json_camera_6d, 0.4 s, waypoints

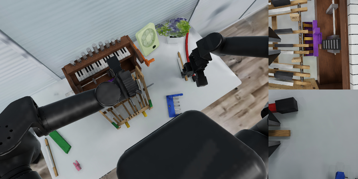R 321 -89 902, 0 31 95, -99 15 -6, 28. L -51 -3 726, -12 8 99, 87 -46 15, 15. Camera 848, 0 -31 -95
{"right": {"position": [0.321, -0.089, 0.902], "rotation": [0.164, 0.937, -0.309, -0.986, 0.154, -0.056], "gripper": 0.028}, "left": {"position": [-0.051, -0.003, 0.726], "rotation": [-0.470, -0.883, 0.017, 0.874, -0.462, 0.148], "gripper": 0.015}}

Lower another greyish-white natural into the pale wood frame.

{"right": {"position": [0.321, -0.090, 0.903], "rotation": [0.162, 0.939, -0.302, -0.987, 0.154, -0.050], "gripper": 0.000}, "left": {"position": [-0.051, -0.003, 0.726], "rotation": [-0.470, -0.882, 0.014, 0.874, -0.463, 0.148], "gripper": 0.014}}
